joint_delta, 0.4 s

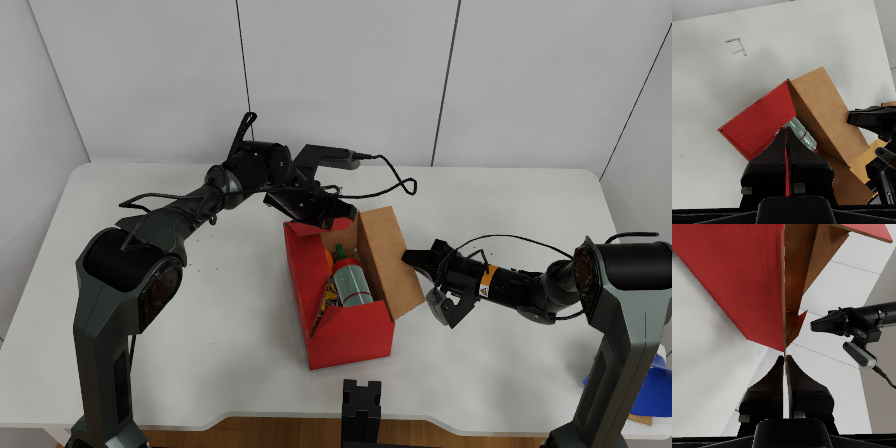R joints 3 108 -34 -62 -64 -87, 347 -108 142, 50 82 -27, -7 34 94, 3. L joints -27 113 -90 -16 51 0, 397 38 178, 23 -38 -89, -40 -88 27, 0. Camera -235 9 980, 62 1 -79, 2 -100 0

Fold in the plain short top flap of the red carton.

R497499496498503504497 L510520509493459509500
